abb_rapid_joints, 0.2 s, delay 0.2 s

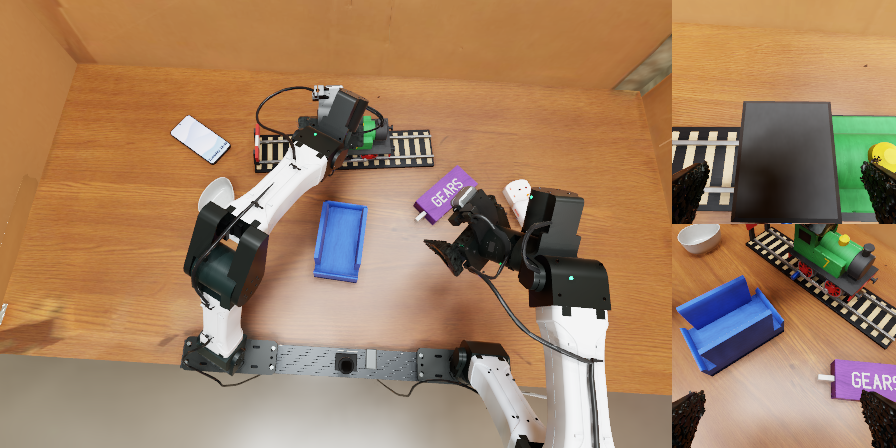R joints -2 57 61 -59 -36 -41, 243 -162 260, 48 56 -68, 76 -64 0, 84. L joints -28 117 94 -27 -23 -25, 503 60 159, 71 7 -70, 10 -100 0, 84. Camera 28 31 901, 31 1 -95, 5 -100 1
T_ROB_R: MoveAbsJ [-1.6,56.6,60.8,-59.1,-35.9,-40.8], vmax, fine, tool0;
T_ROB_R: g_MoveTo 84.2;
T_ROB_L: MoveAbsJ [-27.5,116.8,93.5,-26.7,-22.8,-25.0], vmax, fine, tool0;
T_ROB_L: g_MoveTo 84.0;

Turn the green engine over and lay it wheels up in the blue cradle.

T_ROB_R: g_MoveTo 83.9;
T_ROB_L: MoveAbsJ [-26.8,118.9,94.3,-25.3,-21.8,-24.1], vmax, fine, tool0;
T_ROB_L: g_MoveTo 83.7;
